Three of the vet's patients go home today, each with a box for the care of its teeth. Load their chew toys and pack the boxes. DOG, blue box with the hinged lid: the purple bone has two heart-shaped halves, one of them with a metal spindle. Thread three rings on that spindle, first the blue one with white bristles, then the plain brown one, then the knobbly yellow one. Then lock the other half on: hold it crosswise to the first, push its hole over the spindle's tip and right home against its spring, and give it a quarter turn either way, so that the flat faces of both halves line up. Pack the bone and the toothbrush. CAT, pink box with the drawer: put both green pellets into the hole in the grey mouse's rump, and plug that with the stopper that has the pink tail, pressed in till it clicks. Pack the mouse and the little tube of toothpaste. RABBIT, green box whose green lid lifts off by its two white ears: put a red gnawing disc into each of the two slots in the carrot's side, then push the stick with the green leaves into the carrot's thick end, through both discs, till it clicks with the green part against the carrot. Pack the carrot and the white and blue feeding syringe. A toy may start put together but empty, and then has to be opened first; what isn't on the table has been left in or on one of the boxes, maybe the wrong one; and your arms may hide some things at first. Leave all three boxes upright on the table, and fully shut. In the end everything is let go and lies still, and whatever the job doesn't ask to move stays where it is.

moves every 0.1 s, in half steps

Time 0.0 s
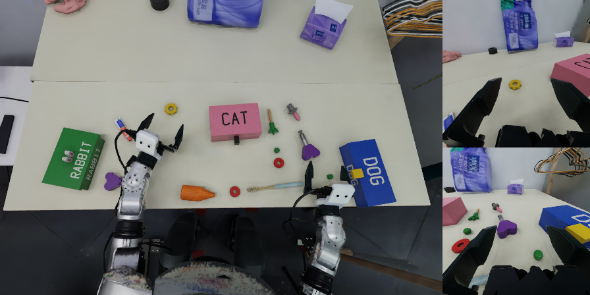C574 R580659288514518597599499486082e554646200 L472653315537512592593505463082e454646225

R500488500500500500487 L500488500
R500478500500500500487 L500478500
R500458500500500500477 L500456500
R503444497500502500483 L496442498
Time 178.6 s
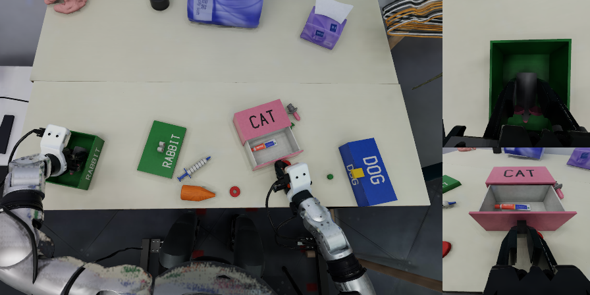C574 R547664289472553580594500533014e575631209 L409666294510588547598500481030e426604238

R469500497500508500490 L499444502
R456500495499510502490 L511436505503502497490
R448500494499510502490 L524436509507504494490
R446500493499510502490 L548440515515508491490
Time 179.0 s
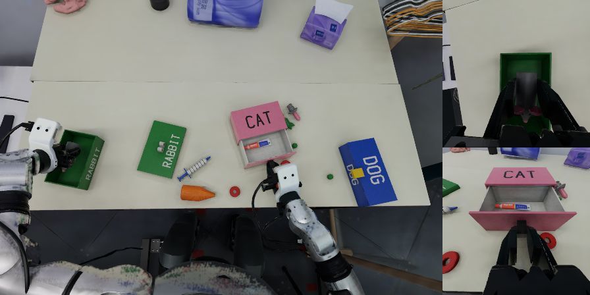C574 R541664289479552583597500525014e572635210 L410656294510587548598500480030e425598236

R446500493497510501490 L566448519518510489490
R457500493497506501490 L565458521518510490490
R459500494497506501490 L571456528520512490490
R457500493499506502490 L570454525522512490490
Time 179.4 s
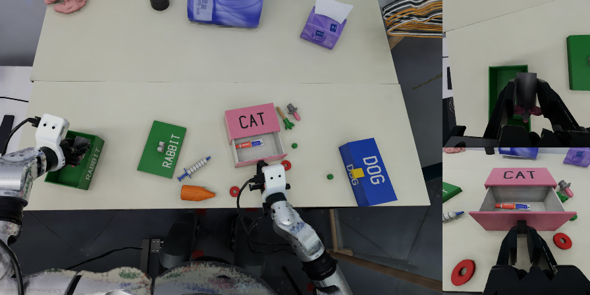C574 R534664289484553583598500519014e567639212 L420649297516582555596498474030e426590233

R457502493499506502490 L564458523520512490490
R455500493500504500490 L568456525523512489490
R451500493499506502490 L569456523523510489490
R455500493 L561460519519510491490
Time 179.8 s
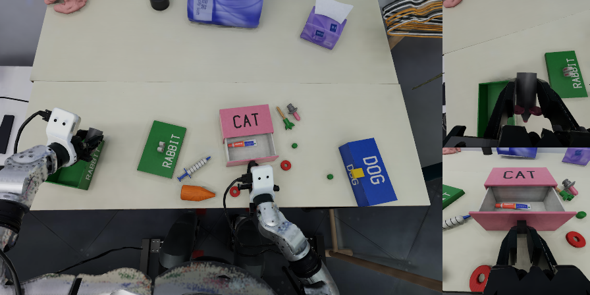C574 R529664288489553584599500513014e562643213 L430643300523575562594498467030e428585232

R461500493500504500490 L558466518518508490490
R468500494 L549466518515508491490
R469500495500500500490 L543464516514506493490
R476500495 L535470514513506495490
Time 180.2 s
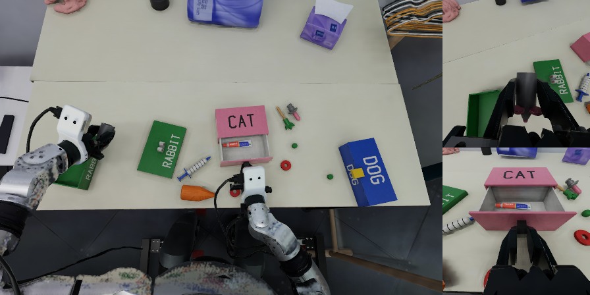C574 R524664288492553584600500510014e558645214 L440638302530569566592496462030e429582231

R479500497500500500490 L531470514513504495490
R484500497 L518480513508502497490
R484500497 L513482510508502497490
R485500495 L513482510508502497490
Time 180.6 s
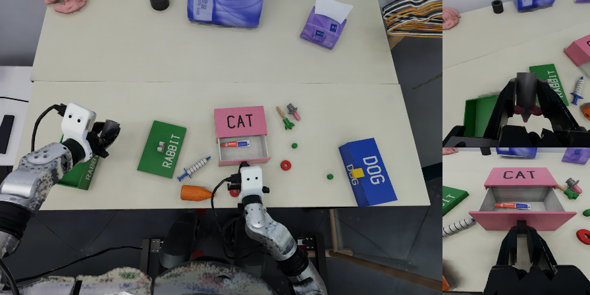C574 R523664288493553585600500509014e556645215 L443636303532566568592496460030e429582231

R484500497 L517480510510504498490
R484500497499498502490 L516480509508502497490e494508495
R484500497 L516480509508502497490e494510495
R485500495 L511490505
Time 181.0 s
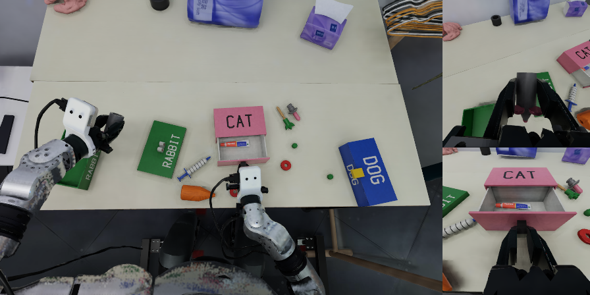C574 R522664288494553584600500508014e555645215 L447632305535561571591496458030e428582230

R486500496 L500510496
R486500496
R486500496 L502494505
R486500496 L502494505
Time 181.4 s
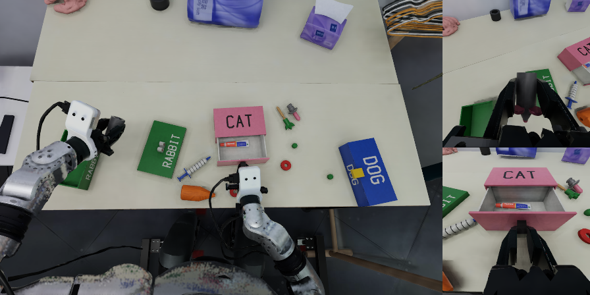C574 R522664288494553584600500508014e555646215 L447633304535563570591495459030e428583230

R488500497 L500494504
R490500498 L500492504
R492500498 L500494504
R496500498 L498496504
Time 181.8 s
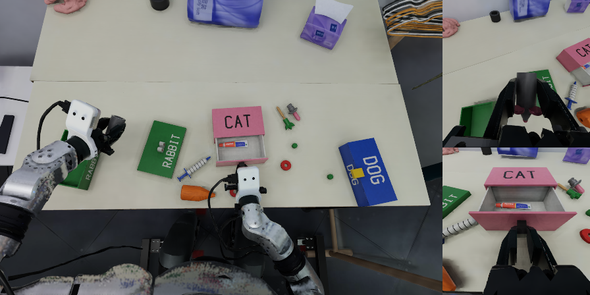C574 R521664287493553584600500508014e555646215 L447633304535562570591496458030e428583230

L499498502
L500500500
hold
hold
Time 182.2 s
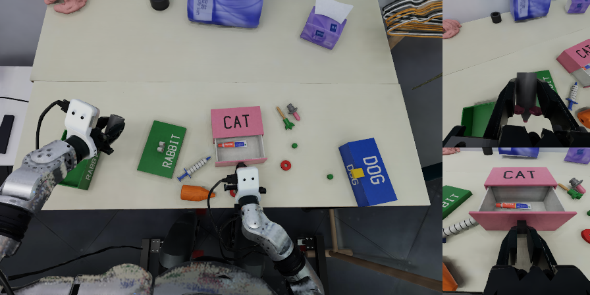C574 R521664287492553584600500509014e555646215 L447633305535562570591496459030e428583230

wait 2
R500500496 L521500498506502496490
R502500492 L540500499511504494490
R501500489 L563500496519504493490
R502500490 L577498496522504490490
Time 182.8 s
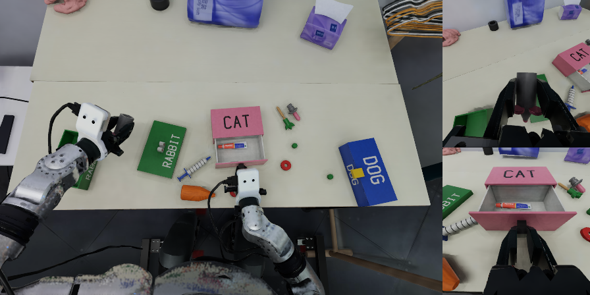C574 R521664286492553584600500509014e555646214 L454632305537555575590499456030e428583230

R502500490 L579500495523504489490
R503500495501502498515 L582500494523504489490
R502500496501502498515 L582502494522504490490
R503500499501502498512 L580500493522506490490
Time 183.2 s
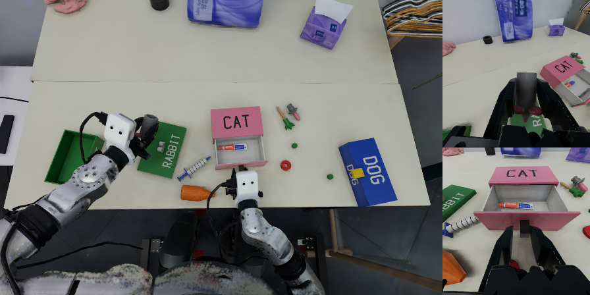C574 R520664285490553584599501511027e555646213 L468632305543541581589498454030e427589233

R509498495 L580500493524506491490
R510496492 L583496492526506492490
R511496490 L581498491525506494490
R512494484 L580492493527506495490
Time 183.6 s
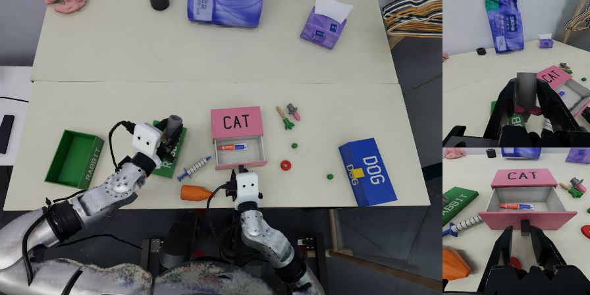C574 R519663284490552585599502511028e555646212 L482631305547525585588498452030e426602238

R513492477 L583496492527506495490
R512490475 L582496489527506495490
R525490479 L579496490527506495490
R539490483497500497500 L578496492528506496490
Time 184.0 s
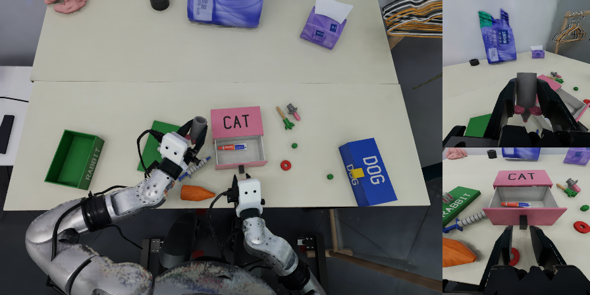C574 R521661280490552585599501511028e558645209 L497630304550510586586500450030e432616245

R545490488497498497500 L578496492526506496490
R559488496497494497500 L578496492527506495490
R576490502497494497500 L581496491527506495490
R585490506497494497500 L581494491528506493490
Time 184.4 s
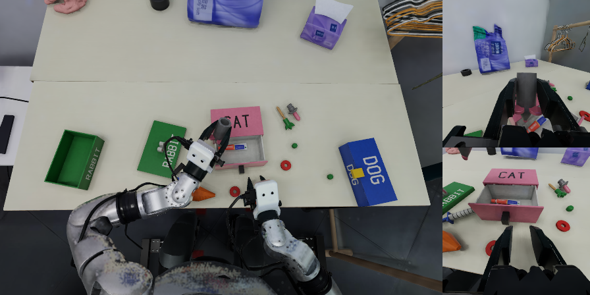C574 R531660278486555583599500517028e566640206 L511630304552495585585504448030e442627250

R585488517498494499500 L579492490528506493490
R587488527500494500500 L575492490527506495490
R584492528498496499500 L569492490522506495490
R577496542498498499500 L556492488520506496490
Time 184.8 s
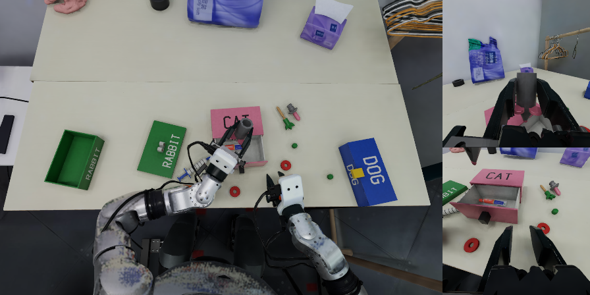C574 R543658281480556581597501524028e575632205 L523630304553482583585507447030e453633252

R573500558499500497500 L549492489516506494490
R571500566502500496500 L543492489516506494490
R571504561500502496500 L537490486513506495490
R567506555498502495500 L531490486510506498490
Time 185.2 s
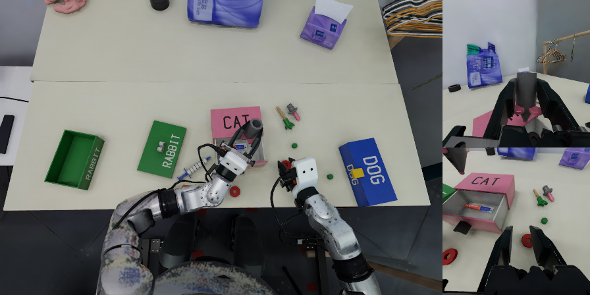C574 R550659291475556579596503528028e577629211 L528630304553475581585509448030e459635252

R559506549498502495500 L526490486508506497490
R553504538499504493500 L522490486506506496490
R548500531501504494500 L517490486503506497490
R542496528501504494500 L515488487503506497490
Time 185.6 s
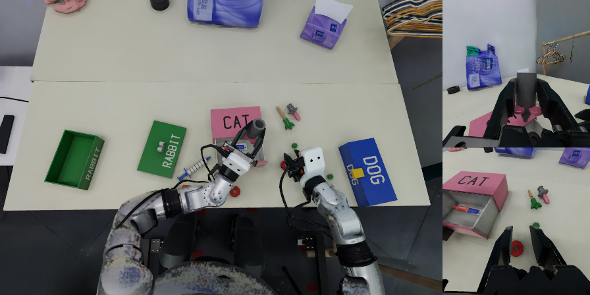C574 R555660297473557578595503531028e577628216 L530630304553474581585510448030e461636252

R540494527503506495500 L515488487503506497490
R537494524503506495500 L515490487501506498490
R536494523503506495500 L516490485501506498490
R534492522503506495500 L513492486501506498490
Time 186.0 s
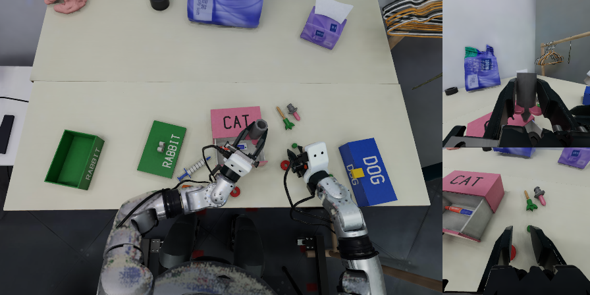C574 R558661300473558577595502531028e577627219 L531629303554473580584510447030e461636253

R534492522502506496500 L508496493
R530490521503506497500 L503496497
R527490517503506497500 L503496499
R525488512504506495500
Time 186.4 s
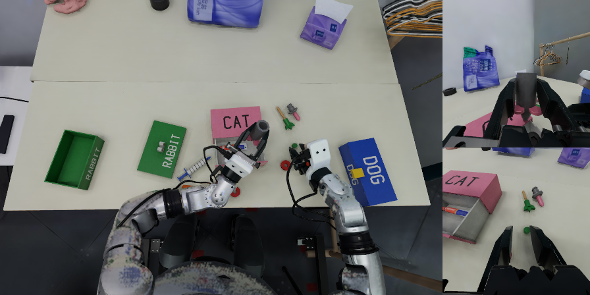C574 R559662301472558577595503532028e577627220 L531629302555473579584510446030e461636253

R524488511504506495500
R522486510504508495500
R522488510504508495500
R522488510503508497500
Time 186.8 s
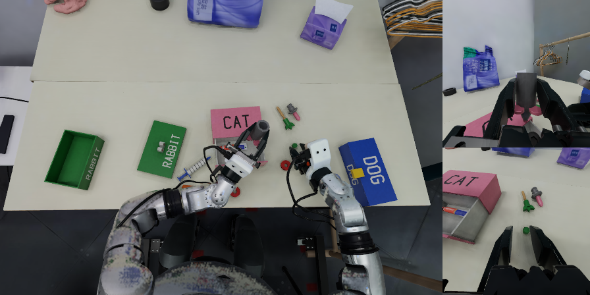C574 R560661301473558577595502531028e577627220 L531629302555473579583510446030e461636253

R518488508503506497500
R515490507
R510496502
R506498501
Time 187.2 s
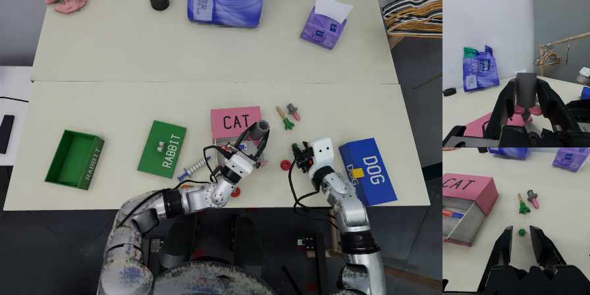C574 R561660302475557578596501530028e577627221 L532629302555473579583510446030e461636253

R504498500
hold
hold
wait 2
R499510502
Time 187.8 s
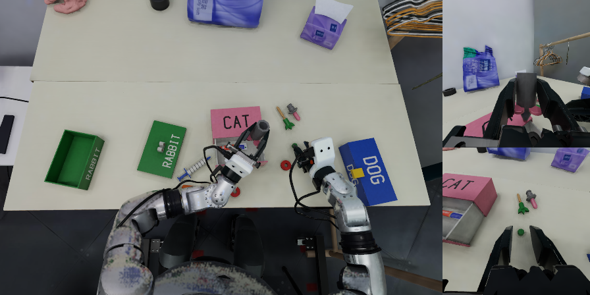C574 R562660302476557579596500529028e577627221 L532629302555473579583510446030e461636253

R499518502
R500530504498498499500
R494534504
R496534505
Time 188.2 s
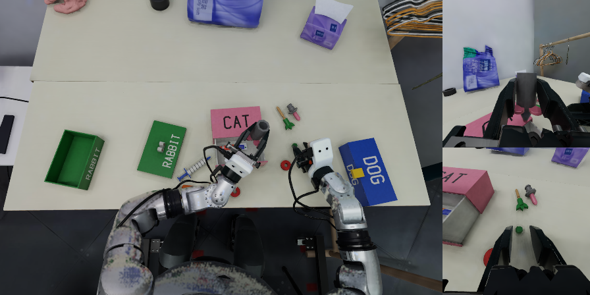C574 R563664303476558578596500529028e576628221 L531629302555473579583510446030e461636253

R494524504
R494520504
R491518505
R491518505
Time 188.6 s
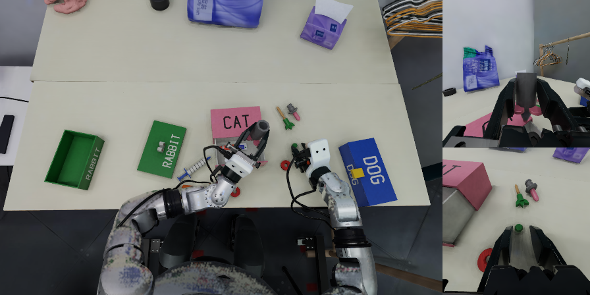C574 R563668304477558578596500529028e575629222 L531629302555473579583510446030e461636253

R492516503
R492514503
R492512503
R492508503
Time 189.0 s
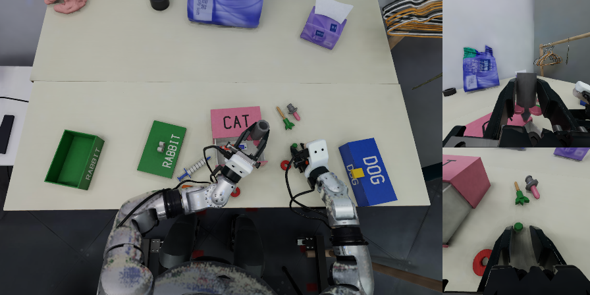C574 R563670304477558578596500528028e574630223 L531629302555473579583510446030e461636253

R491506500
R491502500502496501492
R489502499501496503492
R489504499
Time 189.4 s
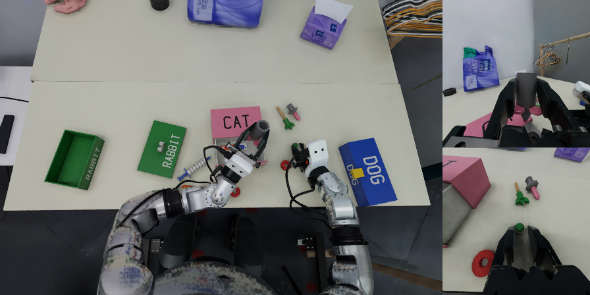C574 R563670304476557579596500529020e574630223 L531629302555473579583510446030e461636253

R492506498
R494504499
R496500500
R497500501500500500480
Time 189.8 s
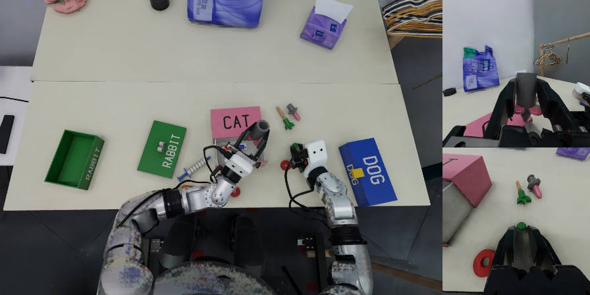C574 R562670304475557578595501530017e573630223 L531629302555472579583510446030e461636253

R497500501500500500480
R499500502500500500487
R497500501500500500487
R500500500500500500487
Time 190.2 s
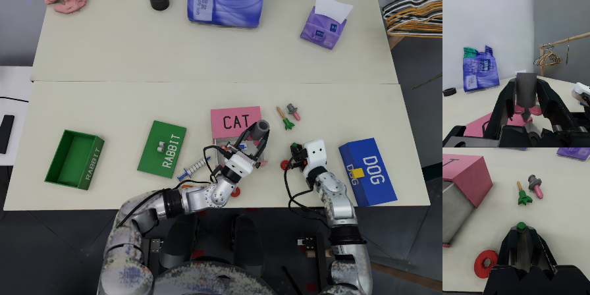C574 R562670304475557578595501530013e574630223 L531629302555472579583510446030e461636253

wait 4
R501490498
R501480498
R502462496
R503448495
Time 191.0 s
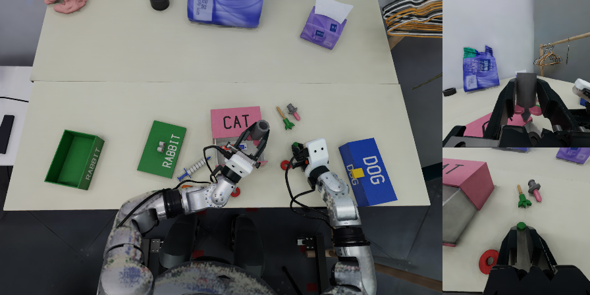C574 R562666304475557578595500531014e575629223 L531629302555472579583510446030e461636253

R492432494500494504490
R478422496500488509490
R461404499500478513490
R446392502501470518490
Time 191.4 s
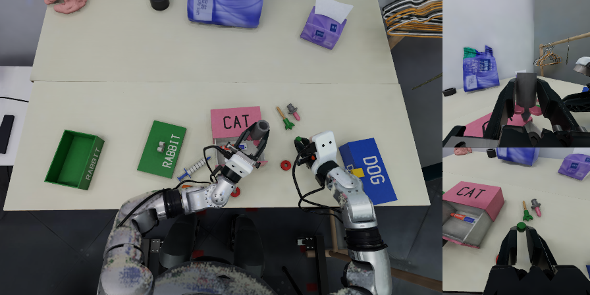C574 R558652304466556576592503539014e578623224 L531629302555472579583510446030e461636253

R442388502501466518490
R441392499500464520490
R442392497500464520490
R445394499499466522490
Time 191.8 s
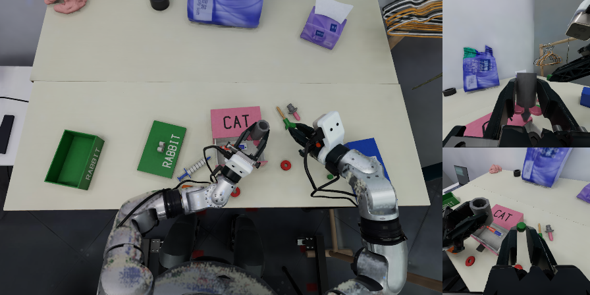C574 R547631305444549567580510559014e579615230 L531629302555472579583510446030e461636253

R437412493497468521490
R426428488496470522490
R433462487497478521490
R452486489498486514490
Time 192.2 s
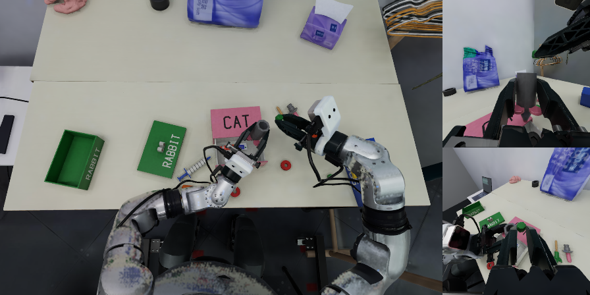C574 R535620304429543556568518571014e577610236 L531629302555472579583510446030e461636253

R468496492499492511490
R474496495500496509490
R480496495500496509490
R482496496501496507490
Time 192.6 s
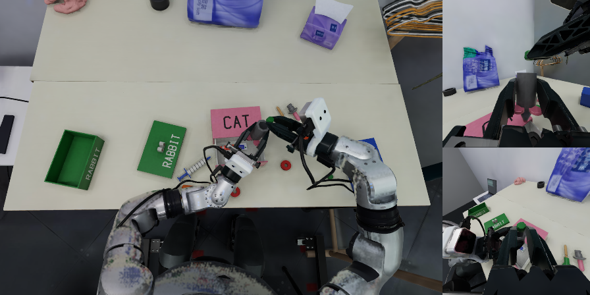C574 R531620302426541554565521573014e576612237 L531629302555472579583510446030e461636253

R488502497
R490504498
R495506497
R496502500
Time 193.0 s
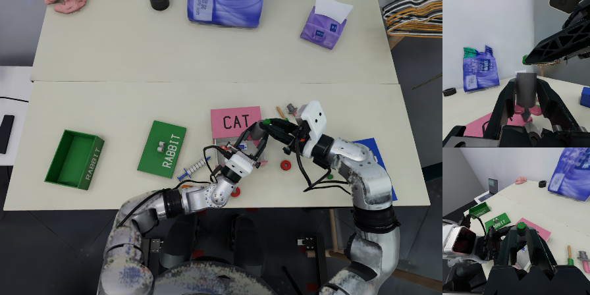C574 R529622302425540553564521574014e576613237 L531629302555472579583510446030e461636253

hold
R499494502
R500496500
R500496500
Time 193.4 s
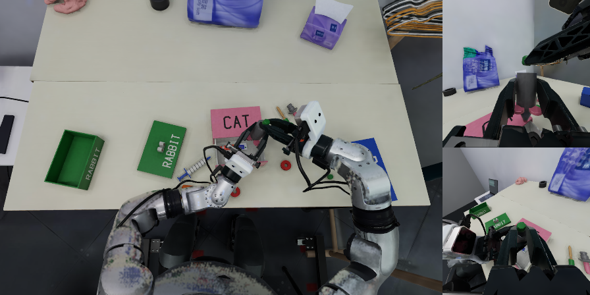C574 R529622302425540553564521574014e576614236 L531629302555472579583510446030e461636253

R500496500
R500496500
hold
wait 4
R499506502
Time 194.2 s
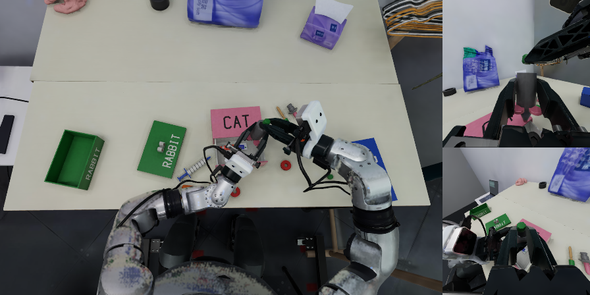C574 R529621302425539553564522574014e576614236 L531629302555472579583510446030e461636253

R499510502
R499514502
R499518502498502499490
R499518502
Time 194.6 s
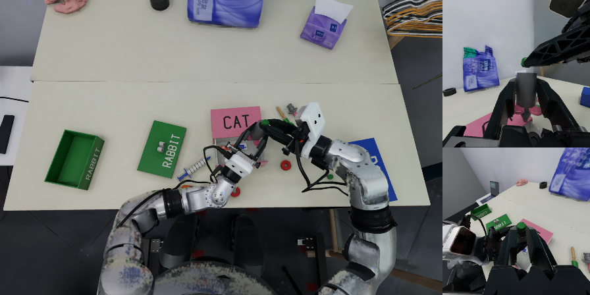C574 R529623302424537553563524574014e576615236 L531629302555472579583510446030e461636253

R499516502
R499516502
R500514500
R500508500
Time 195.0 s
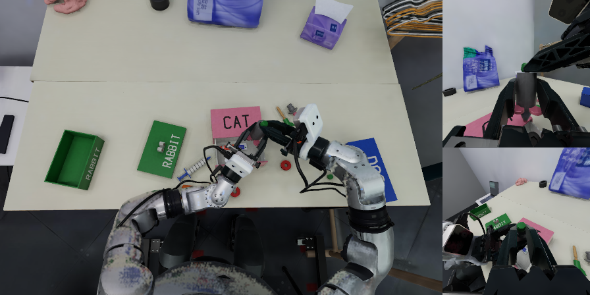C574 R529624302424537553564524573014e576616236 L531629302555472579583510446030e461636253

R500506500
R500504500
R500504500
R500504500
R500504500
hold
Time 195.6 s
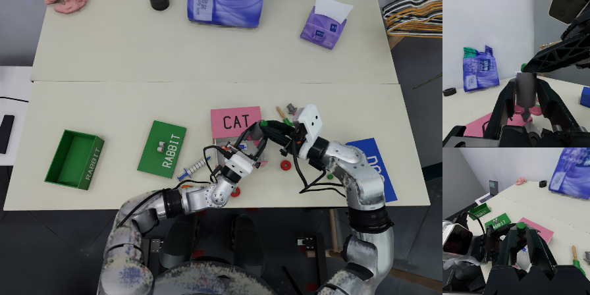C574 R529625302424538554564523573014e576616236 L531629302555473579583510446030e461636253

hold
R500502500500500500514
R500502500500500500510
R500502500500500500507
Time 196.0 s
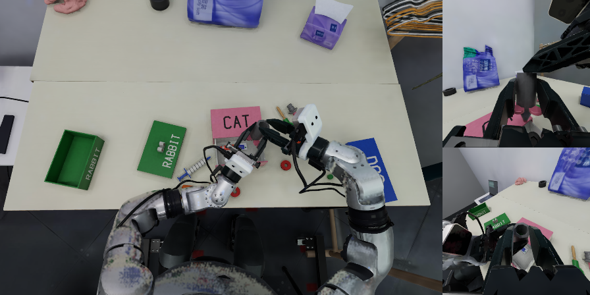C574 R529625302425538554564523573023e576616236 L531629302555473579583510446030e461636253

hold
R503498497
R506492496
R514482493
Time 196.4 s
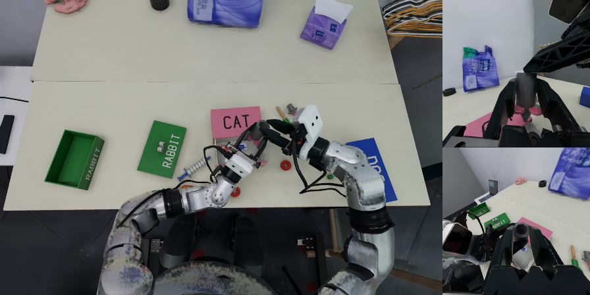C574 R529625302425539554564522573023e576615235 L532629302555473579583510446030e461636253

R519474491
R526468488495500496500
R530466487493500492500
R541472482484502482500
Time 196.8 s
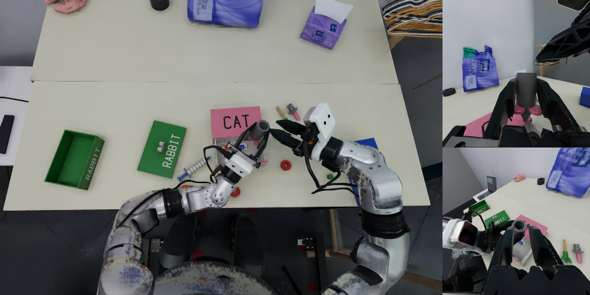C574 R534620300428545552566521572023e578610235 L532629302555472579583510445030e461636253

R548484478476504476500
R554494474471506471500
R558502474470508469500
R565526475470508469500
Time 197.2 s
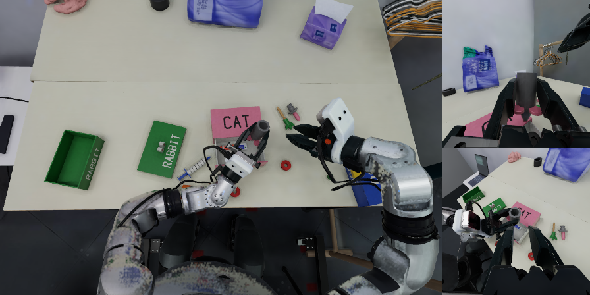C574 R543619295438564545570520568023e579600235 L532629302555472579583510446030e461636253

R568544476472508470500
R551540486481506478500
R547540489483506479500
R550546488483506479500
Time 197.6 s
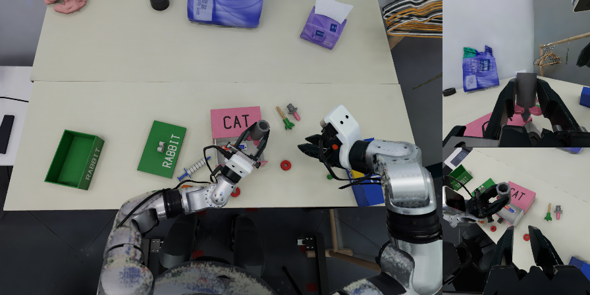C574 R552627291450578537575518564023e580597234 L532629302555473579583510446030e461636253

R552544488486506478500
R553546489486506478500
R557550487483506475500
R553544489484504477500
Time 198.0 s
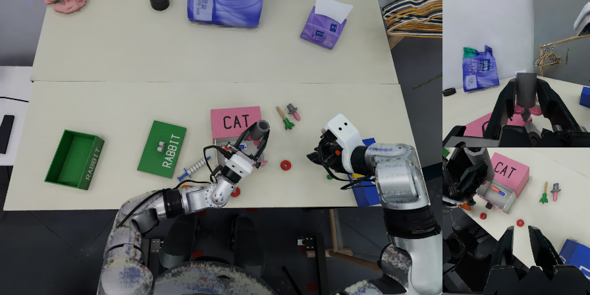C574 R560636288462588528579515560023e580597233 L532629302555473579583510446030e461636253

R556546488484504477504
R559550487485506475500
R552544488486504478500
R552548487484504477500
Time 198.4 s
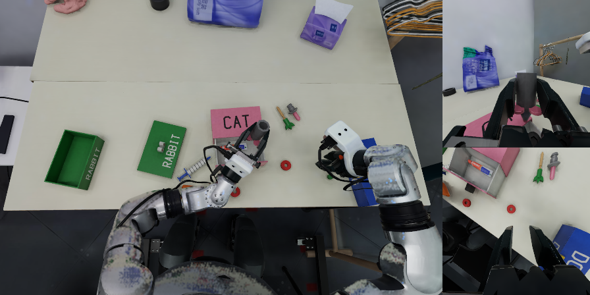C574 R569644285474595520581510557027e579597234 L532629302555473579583510446030e461636253

R558554485481506474500
R554548488484504477500
R552544487485504480500
R548540487487504481500
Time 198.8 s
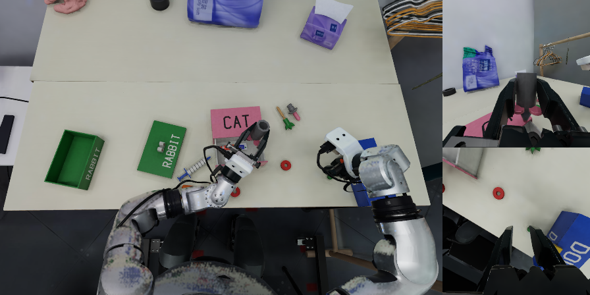C574 R577653283487599510583505555027e578599236 L532629302555473579583510446030e461636253

R543534489489504482500
R535526492491504485500
R529520494492504488500
R527518495493504490500
